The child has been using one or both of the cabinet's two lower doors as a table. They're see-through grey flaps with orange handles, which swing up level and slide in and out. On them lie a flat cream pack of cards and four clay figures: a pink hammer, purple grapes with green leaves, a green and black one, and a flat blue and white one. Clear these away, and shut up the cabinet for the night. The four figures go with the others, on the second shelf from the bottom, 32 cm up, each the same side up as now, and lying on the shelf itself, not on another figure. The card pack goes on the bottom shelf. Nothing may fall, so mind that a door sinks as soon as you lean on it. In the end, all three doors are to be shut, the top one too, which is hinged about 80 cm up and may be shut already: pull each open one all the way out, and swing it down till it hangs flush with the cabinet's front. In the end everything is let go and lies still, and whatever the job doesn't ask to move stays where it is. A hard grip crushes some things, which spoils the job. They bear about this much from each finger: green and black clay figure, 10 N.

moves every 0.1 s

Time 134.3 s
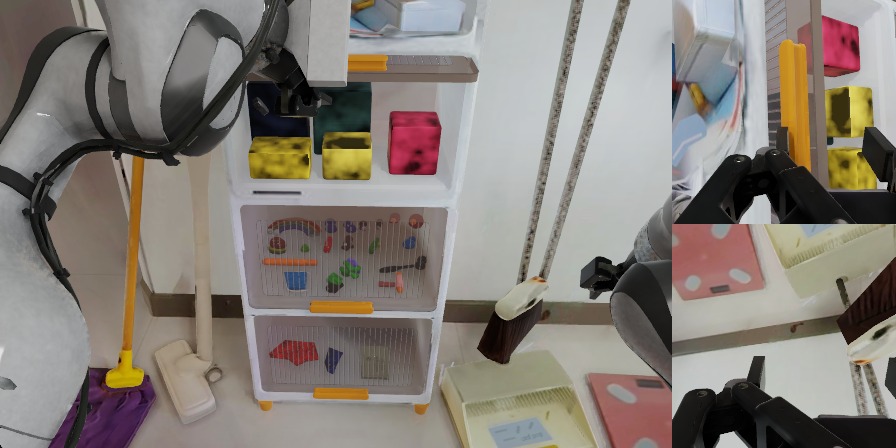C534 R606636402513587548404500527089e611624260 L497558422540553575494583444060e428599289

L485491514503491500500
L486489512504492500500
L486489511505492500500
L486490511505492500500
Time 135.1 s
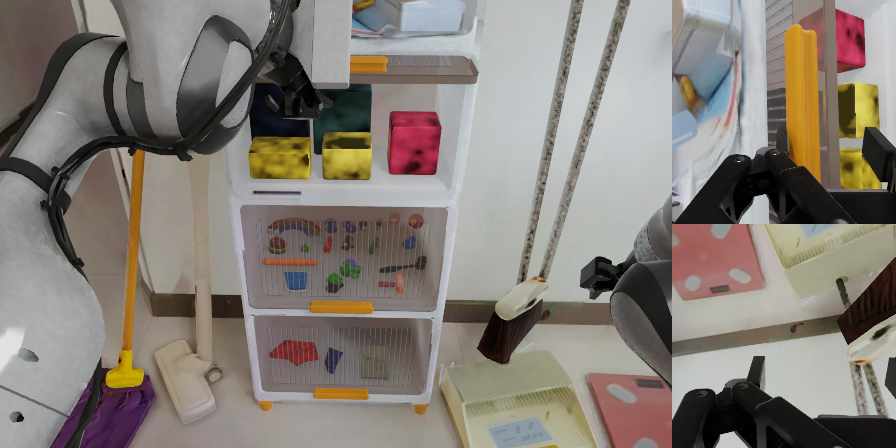C534 R606636402513587548404500527089e611624260 L497561427539554574496582443060e429598292

L485486505505493501500
L485485503505493501500
L486485502506493501500
L486485502506493501500
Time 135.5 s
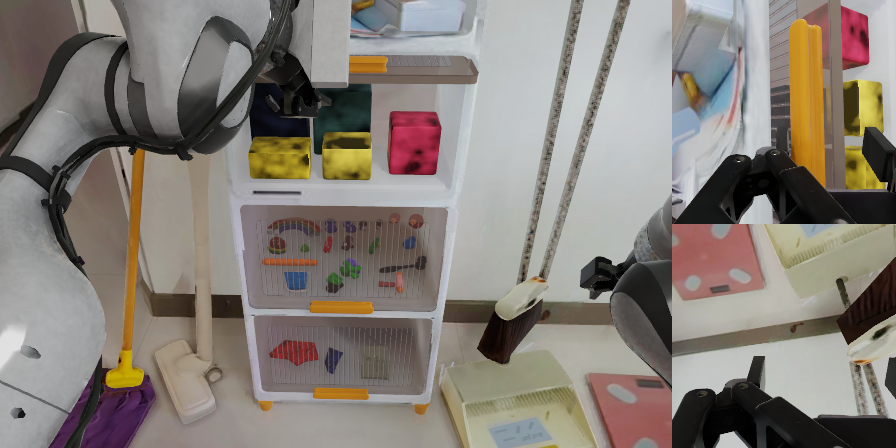C534 R606636402513587548404500527089e611624260 L496561428539554575496582444060e429598292

L487487501504494500500
L490491499503495500500
L494494498501497500500
L497496498
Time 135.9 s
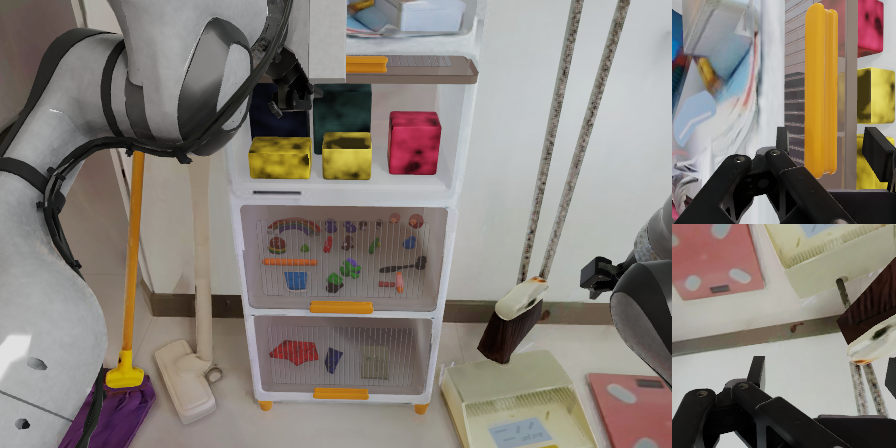C534 R606636402513587548404500527089e611624260 L493557428534550579498585447060e430599291

hold
hold
hold
hold
L501501500499500500460
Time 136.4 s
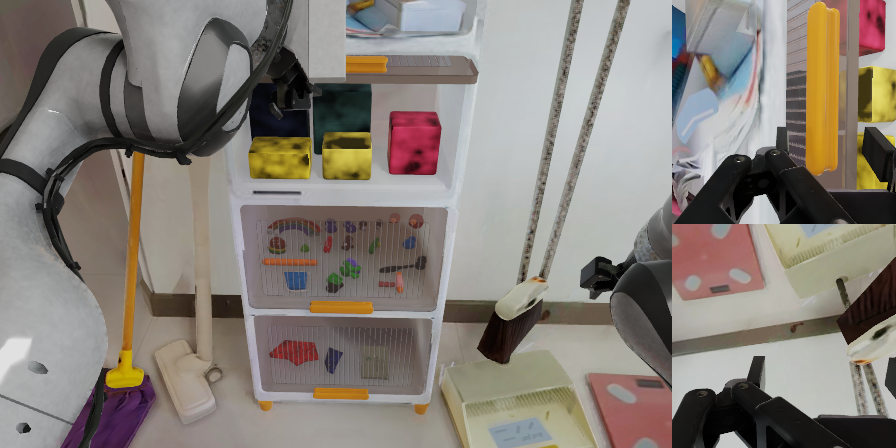C534 R606636402513587548404500527089e611624260 L493557428534550580499585447059e430599291

L501501500499500500460
L501501500499501500460
L501501500499501500460
L501500500500501500462
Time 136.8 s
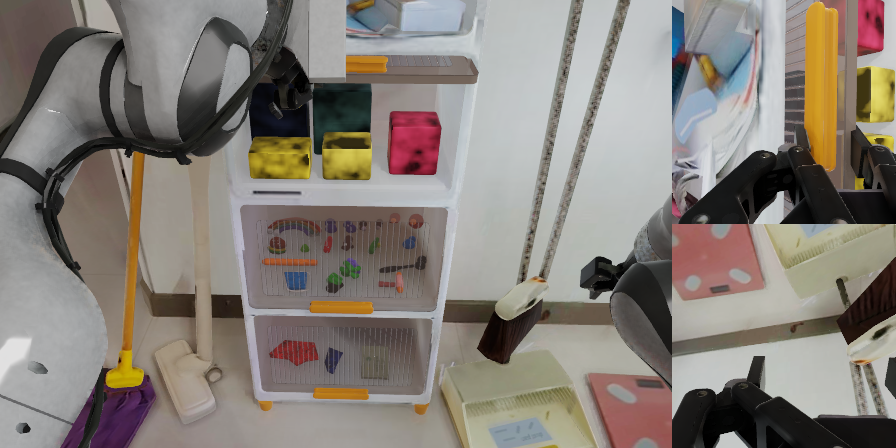C534 R606636402513587548404500527089e611624260 L493557428534551579499585447034e430599291

L501500501500501500466
L501500501500501500466
L501500501500501500466
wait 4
L501500489
L501500477
L500500462
L500500447
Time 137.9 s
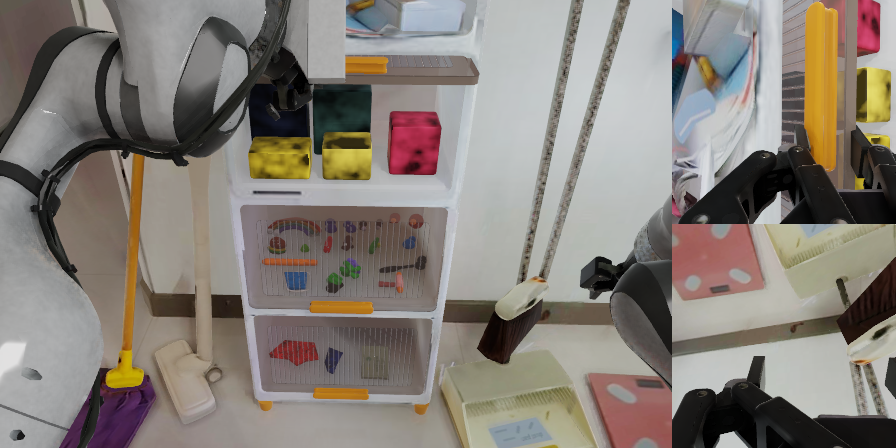C534 R606636402513587548404500527089e611624260 L493557427534551579499584446034e430599290

L500500443
L500501439
L500501438
L500501442
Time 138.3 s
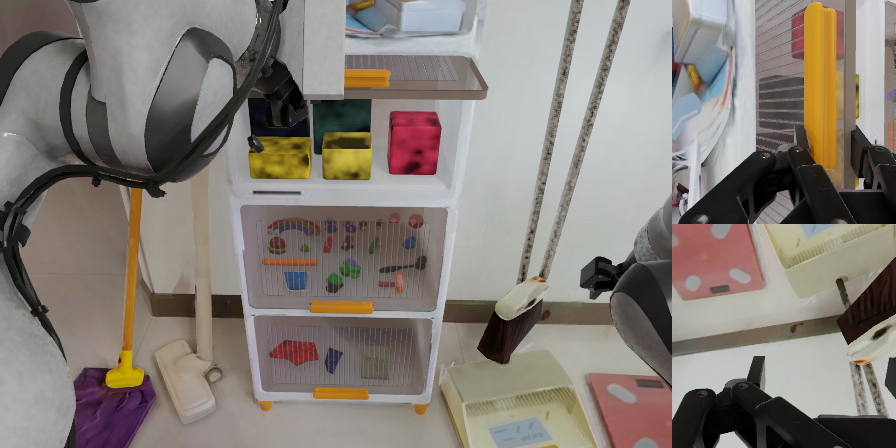C534 R606636402513587548404500527089e611624260 L492557411534553578497583445034e428605282

L500501442
L500501442
L500501449
L500501456
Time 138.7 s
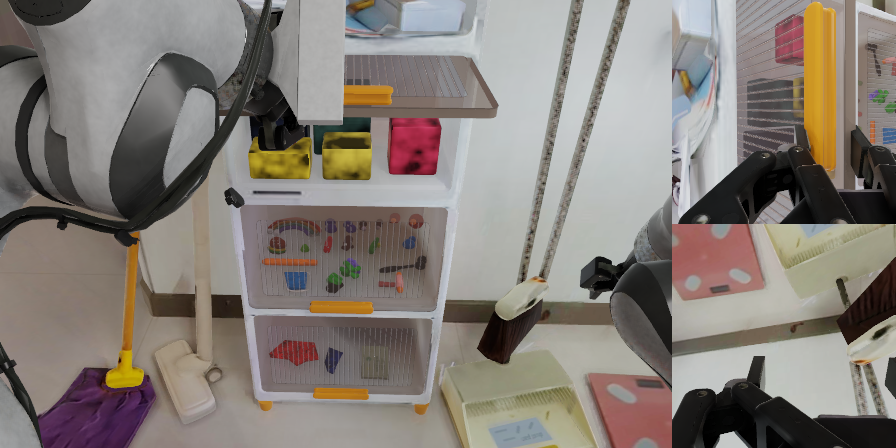C534 R606636402513587548404500527089e611624260 L492557398534553578497583445034e426610276

L500501464
L501501470
L501501478
L501501484
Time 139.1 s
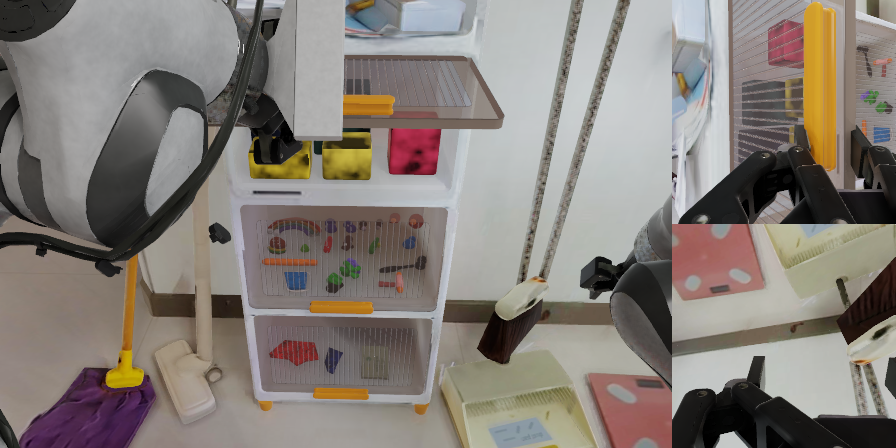C534 R606636402513587548404500527089e611624260 L492557392534553578497583445034e425613273

L502511492501500499516
L502521497500500499516
L503535500499500499516
L503548504497500498510
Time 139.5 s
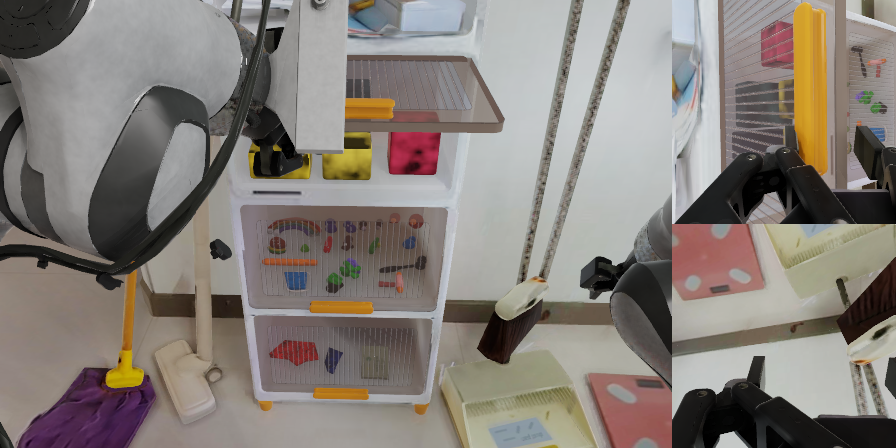C534 R606636402513587548404500527089e611624260 L492561391534554577496583444049e424614272

L501542505498499498500
L500545505497499497500
L500547505497499497500
L500550504497499497500
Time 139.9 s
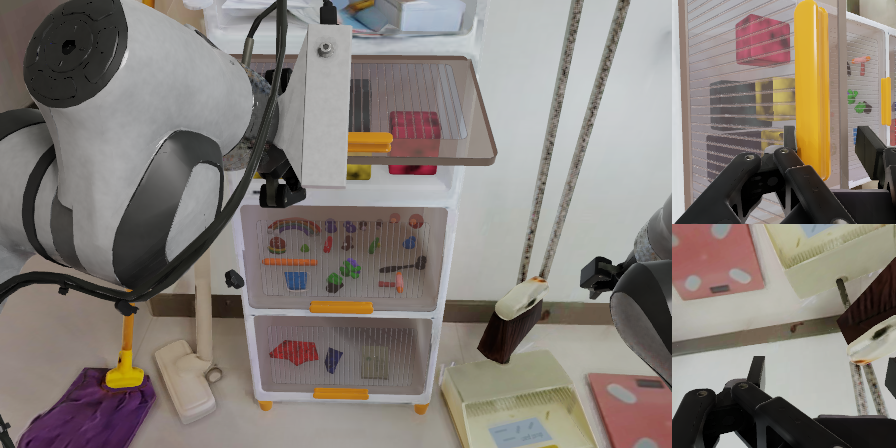C534 R606636402513587548404500527089e611624260 L493572393533557575495580441050e423617270

L499553507498499497500e500526482
L499555509498499497500
L498551509499499497500
L497550514
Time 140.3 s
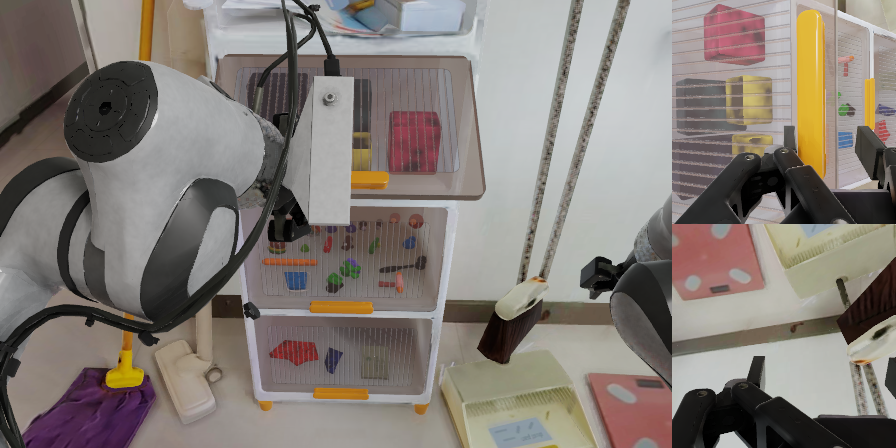C534 R606636402513587548404500527089e611624260 L494584395533560573496578438050e422620267

L496550517
L496545517
L495544522
L495544526
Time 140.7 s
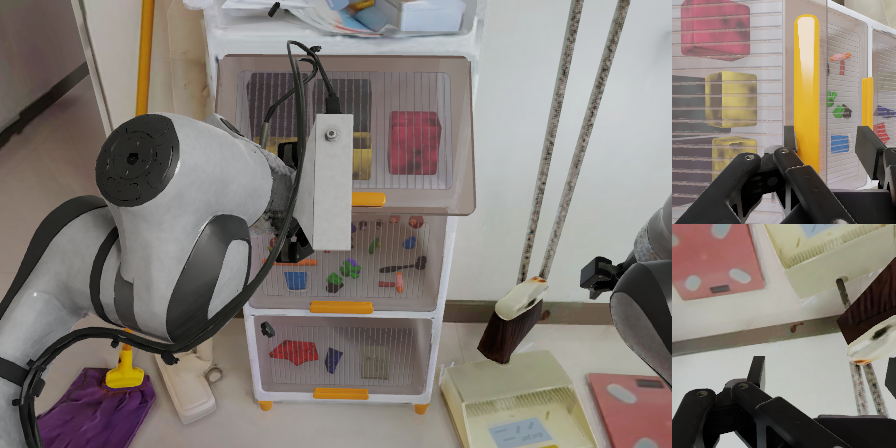C534 R606636402513587548404500527089e611624260 L494596401534560573497578438050e422623266

L495540525
L495539530
L496538535
L496534533
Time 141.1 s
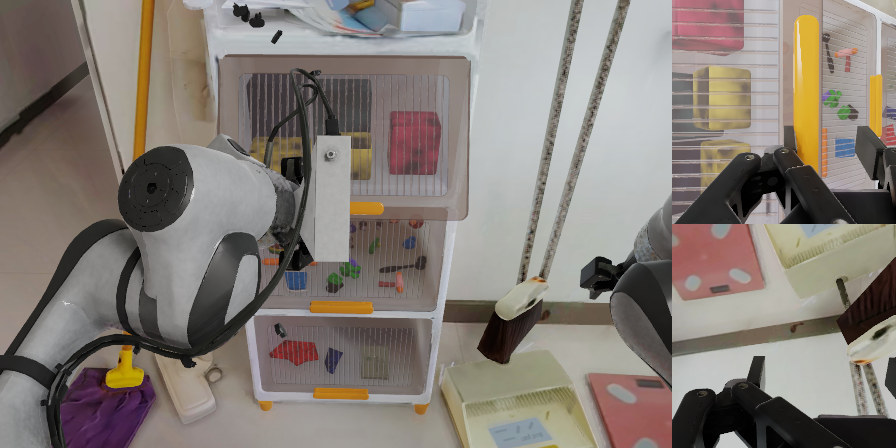C534 R606636402513587548404500527089e611624260 L494604409534558574498579439050e423622266

L496533538
L496532543
L496527534
L496525537
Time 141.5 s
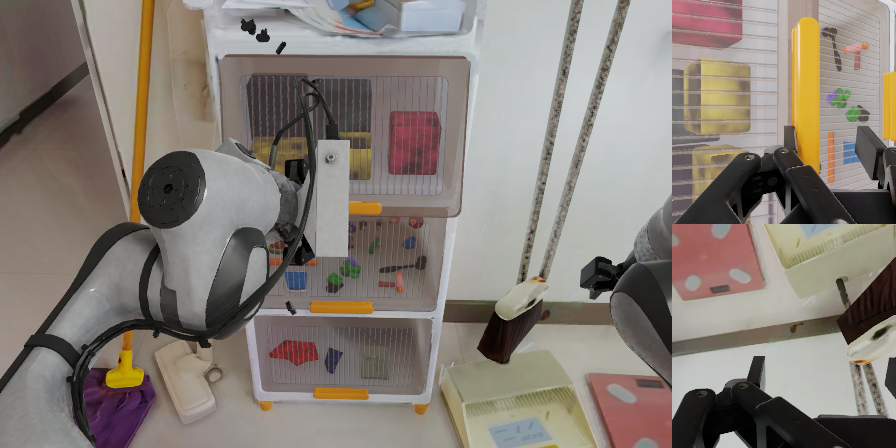C534 R606636402513587548404500527089e611624260 L494609418535558574498579439050e424616270

L496523537
L496520531
L496519531
L496517528
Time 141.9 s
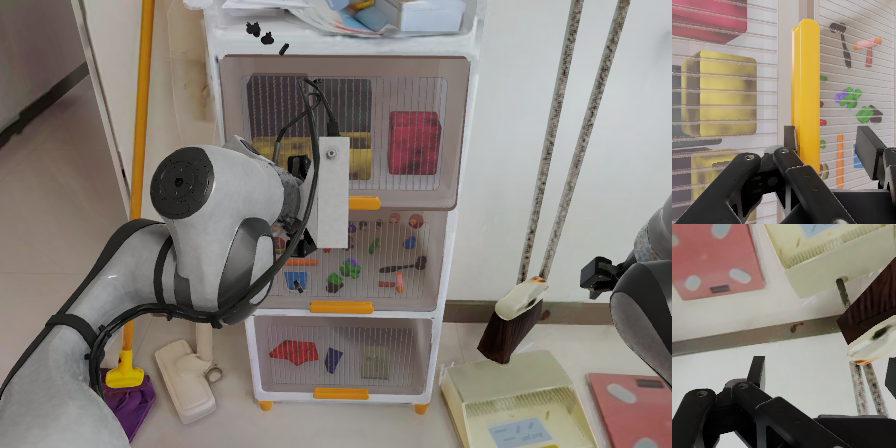C534 R606636402513587548404500527089e611624260 L494612426535557574498580439050e426611275

L496515523
L496515523
L496514522
L496514521
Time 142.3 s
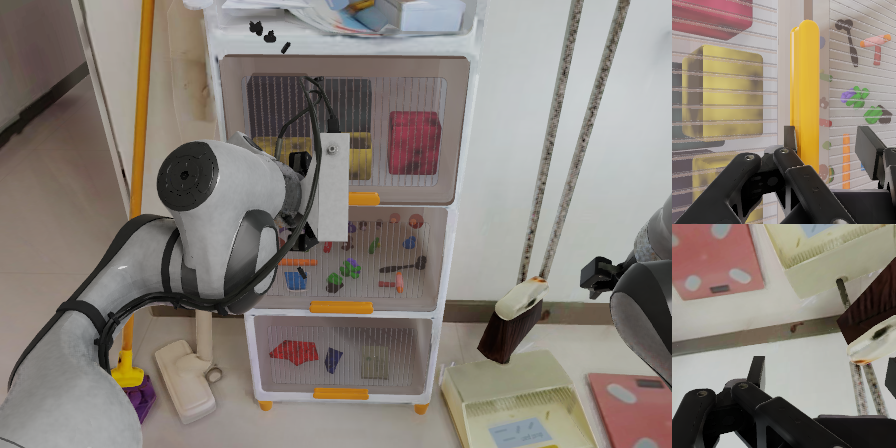C534 R606636402513587548404500527089e611624260 L495612430535558574498579439050e427608278

L496513518
L495512514
L495512511
L495512509
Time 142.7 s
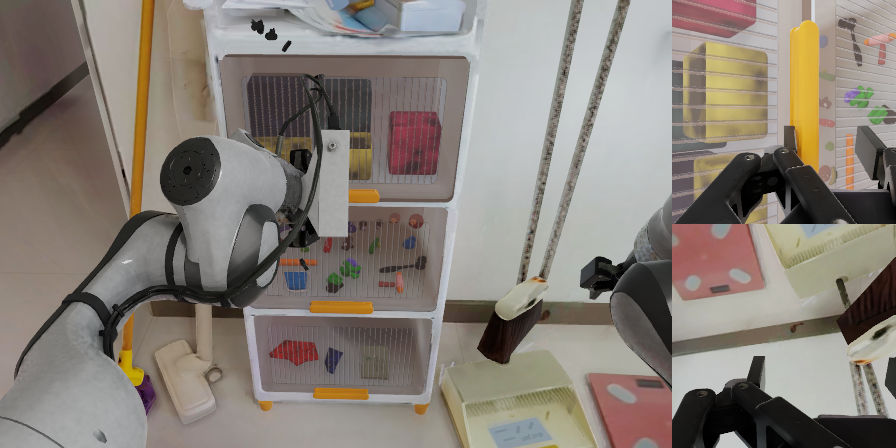C534 R606636402513587548404500527089e611624260 L495613432535558574498579439050e427607280

L495512508
L495506508
L495501507
L495501506
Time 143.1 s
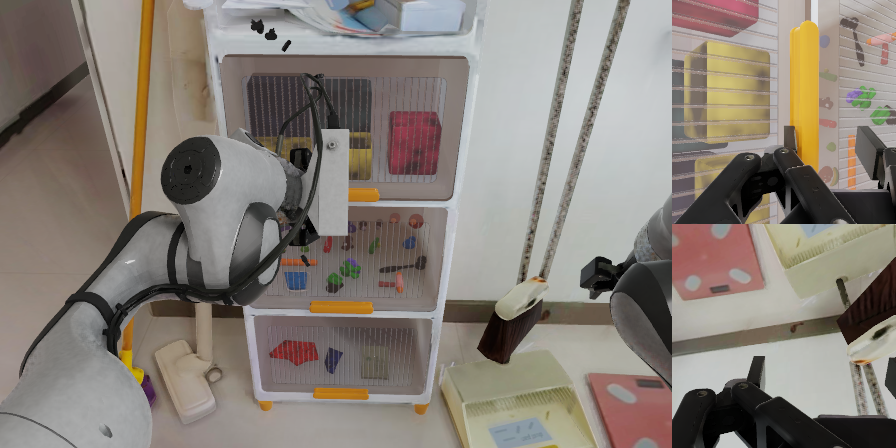C534 R606636402513587548404500527089e611624260 L495613433535558574498579439050e428606280

L495500504
L495500503
L495501502
L495501502
L495501502
L495501502
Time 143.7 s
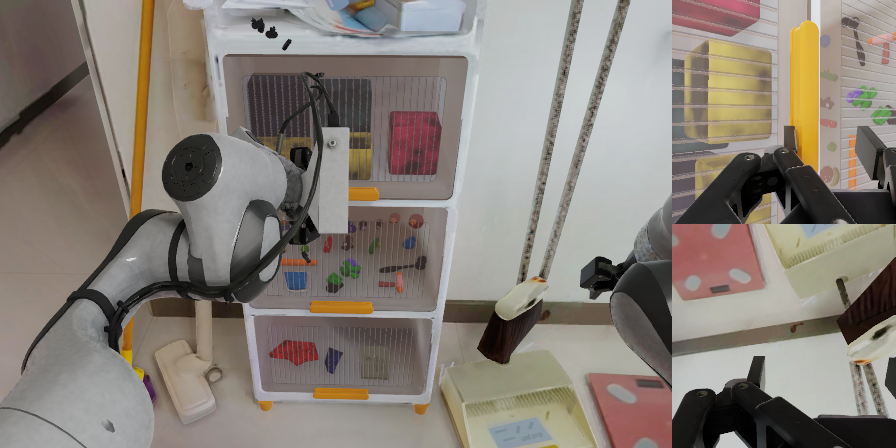C534 R606636402513587548404500527089e611624260 L495613434535558574498579439050e429606281

L495501501
L496501501
L497500500
hold
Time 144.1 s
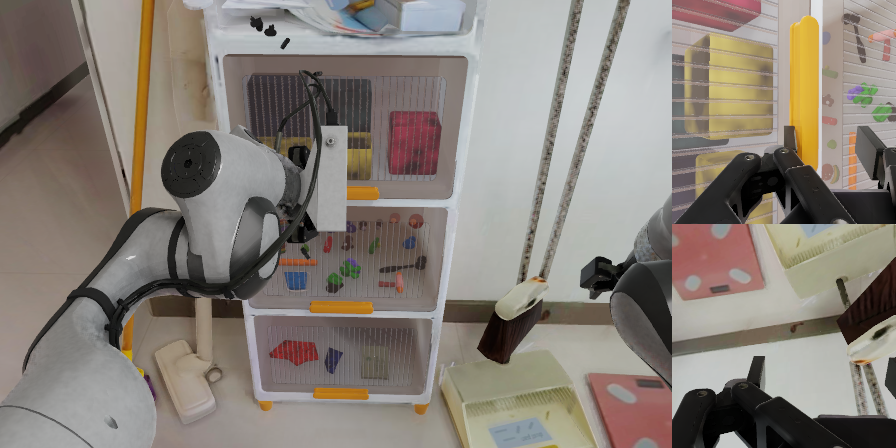C534 R606636402513587548404500527089e611624260 L494613434534558574498579438050e429606281

hold
hold
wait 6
L499495493500499500539
L499489487500499500539
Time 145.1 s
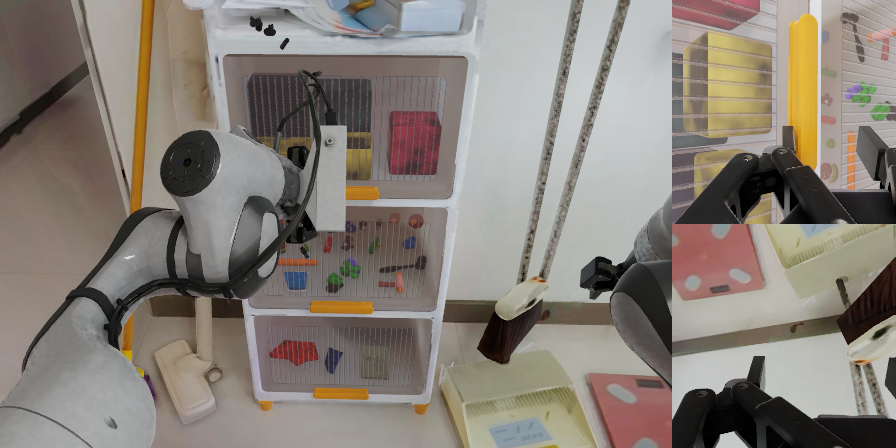C534 R606636402513587548404500527089e611624260 L493613434534559573498578437057e430607280

L500482476500500500536
L502474467502500499527
L504474471503500499518
L506474470503500499510
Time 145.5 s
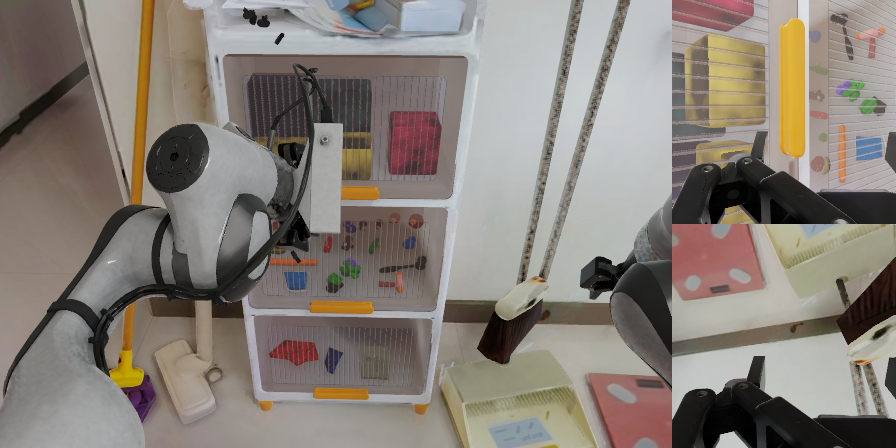C534 R606636402513587548404500527089e611624260 L492610427534560572497577437088e430611276

L506477471
L506478473
L506479475
L505480479
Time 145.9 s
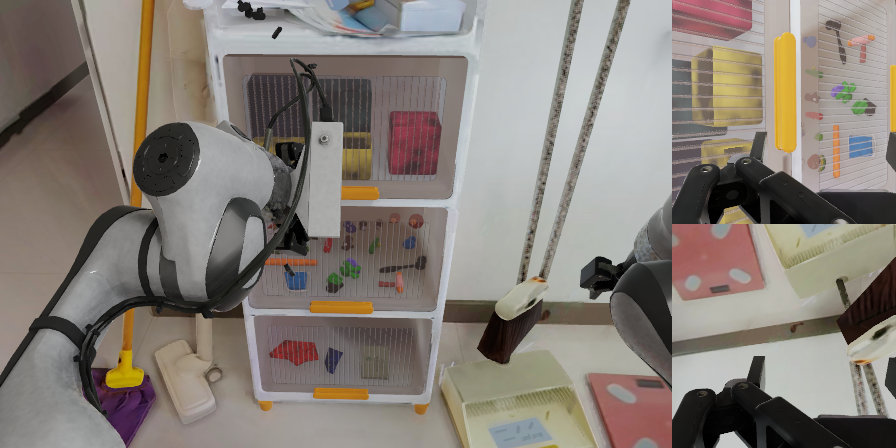C534 R606636402513587548404500527089e611624260 L492607421534560572497578437089e429615272

L505484485
L505485487
L505486488
L506485487
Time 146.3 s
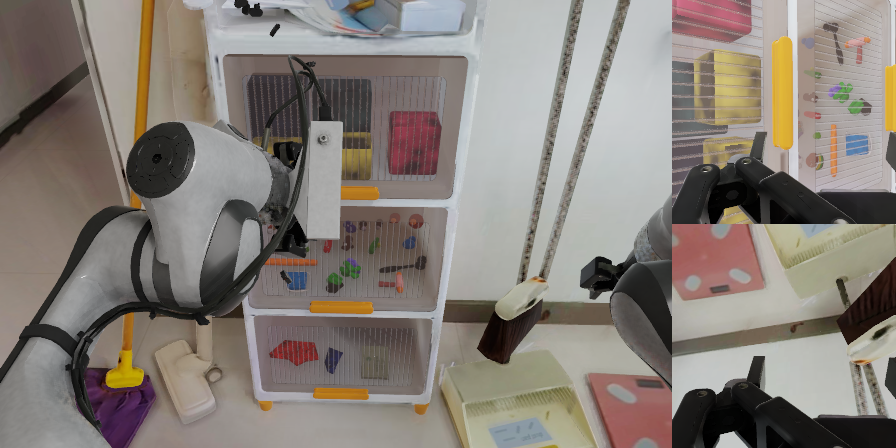C534 R606636402513587548404500527089e611624260 L492605418534560572497578437089e429617271

L506484486
L506484486
L505485488
L505487491
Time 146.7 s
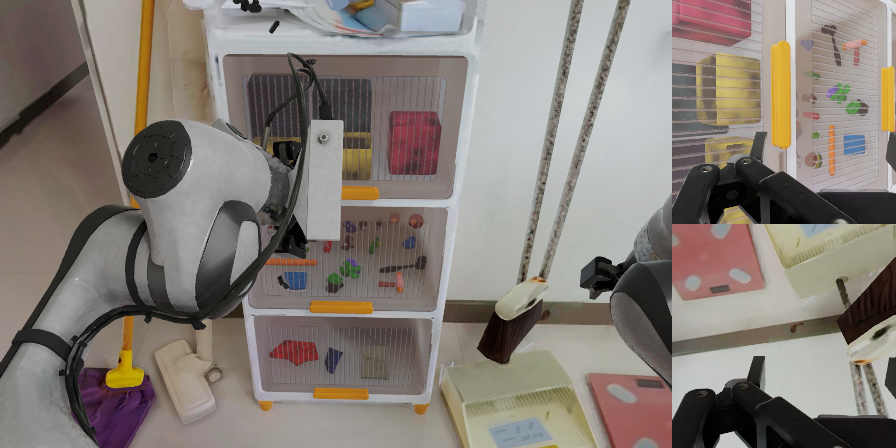C534 R606636402513587548404500527089e611624260 L492603416534560572497578437089e428618270

L505488493
L505489494
L505489495
L505490495
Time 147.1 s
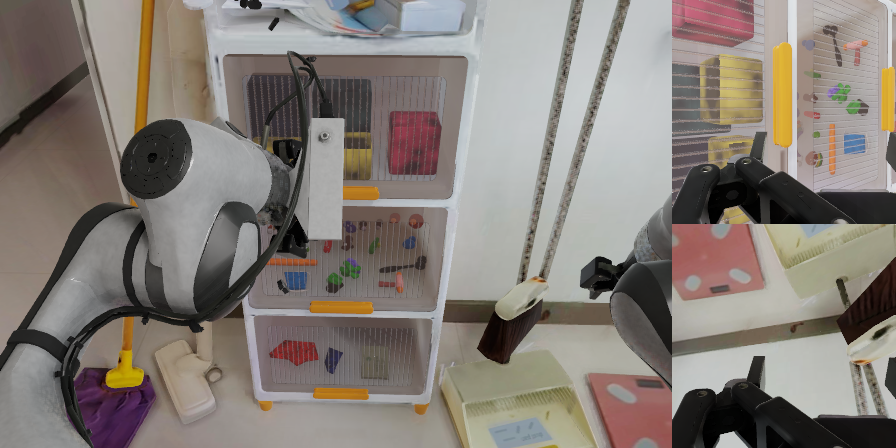C534 R606636402513587548404500527089e611624260 L492602414534559573497578438089e427618269

L504493498
L503497500
L502499503
L501500504
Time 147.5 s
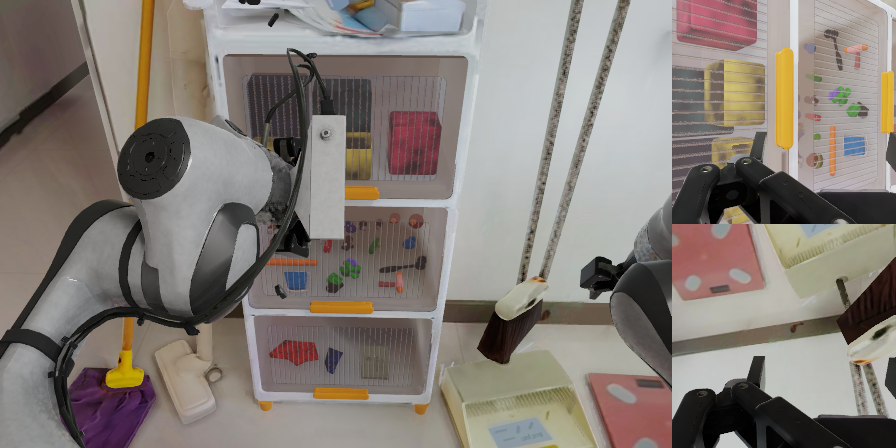C534 R606636402513587548404500527089e611624260 L493600413534559573498578438089e426618269

L501500504
L501500504
L501500503
hold
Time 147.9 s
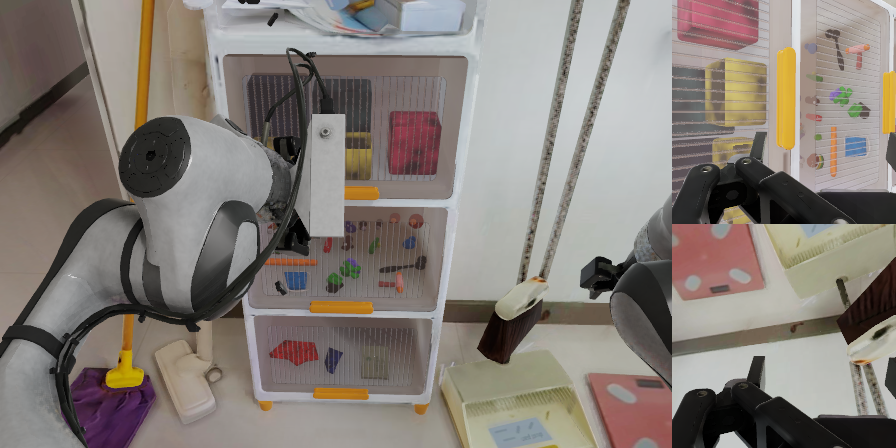C534 R606636402513587548404500527089e611624260 L493601414534559573498578438089e426617270

hold
hold
hold
hold
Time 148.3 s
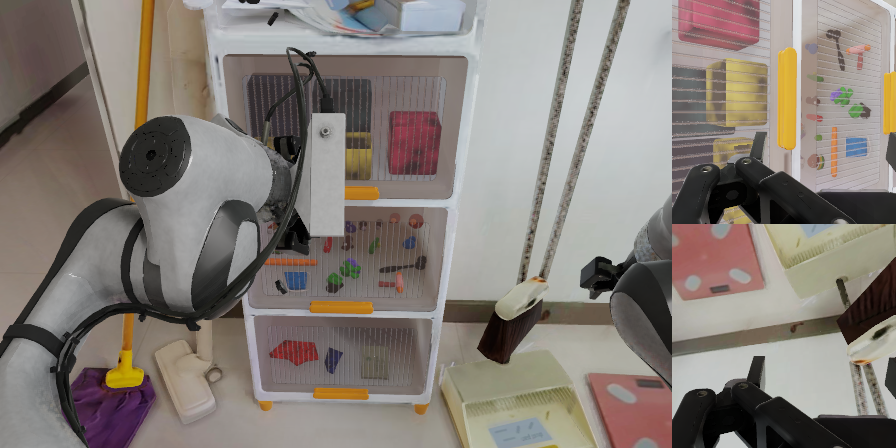C534 R606636402513587548404500527089e611624260 L493600414534559573498578438089e426617270

hold
hold
hold
hold
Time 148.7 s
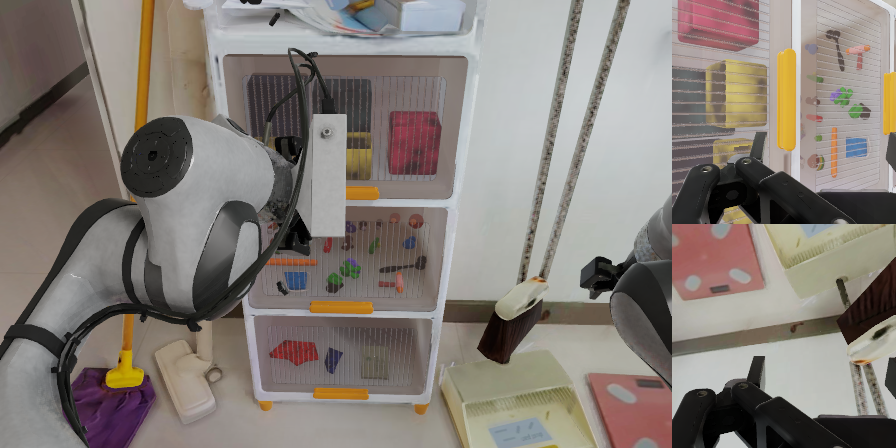C534 R606636402513587548404500527089e611624260 L493601414534559573498579438089e426617270

hold
hold
hold
hold
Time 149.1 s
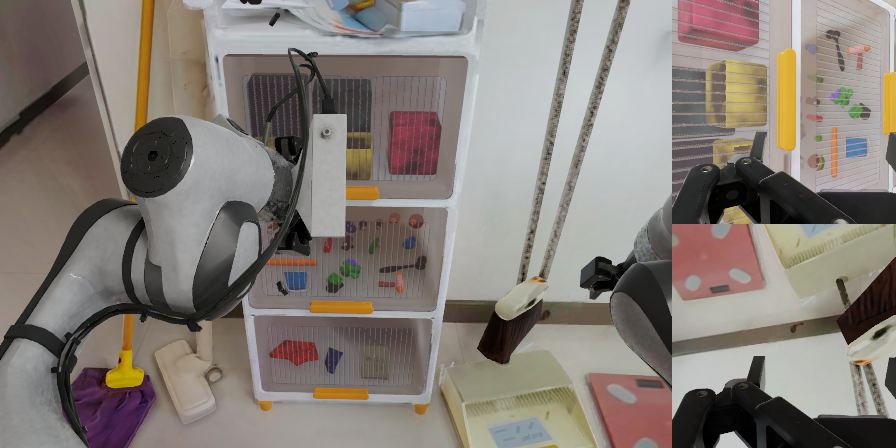C534 R606636402513587548404500527089e611624260 L493601414534559573498579438089e426617270

done
